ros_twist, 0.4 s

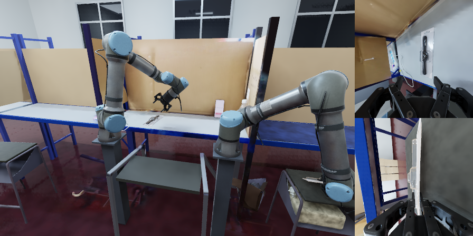R 38 -928 36, 85 -3 -53, -53 2 -85, 14. L 314 147 330, 12 71 -70, -11 -69 -72, 87. Camera -900 -278 731, 91 20 -36, 21 -98 0

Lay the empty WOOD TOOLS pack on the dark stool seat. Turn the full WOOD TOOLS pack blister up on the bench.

right_twist: {linear: {x: -0.051, y: 0.002, z: -0.002}, angular: {x: 0.00, y: 0.00, z: 0.00}}
right_gripper: {position: 0.014}
left_twist: {linear: {x: 0.000, y: 0.000, z: 0.000}, angular: {x: 0.00, y: 0.00, z: 0.00}}
left_gripper: {position: 0.087}
